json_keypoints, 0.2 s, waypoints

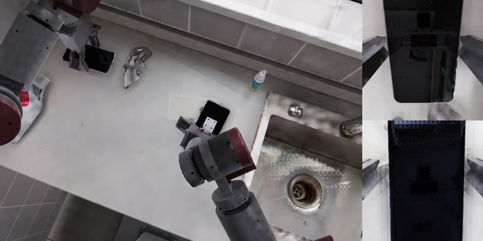R 464 -38 11, 42 -1 -91, -11 -99 -4, 81. L 545 356 36, -1 8 -100, 100 4 -1, 71. Camera 275 -32 810, 23 8 -97, 35 -94 0
{"right": {"points": [413.6, -37.2, 119.5, 469.6, 12.3, 12.8, 458.6, -88.5, 8.5]}, "left": {"points": [546.8, 346.2, 155.4, 590.8, 357.9, 35.4, 500.1, 354.5, 36.1]}}

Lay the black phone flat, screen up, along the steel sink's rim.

{"right": {"points": [412.4, -36.9, 118.8, 467.9, 2.0, 12.1, 460.1, -77.3, 8.9]}, "left": {"points": [545.8, 345.6, 154.8, 583.8, 357.6, 35.0, 505.5, 354.1, 35.5]}}
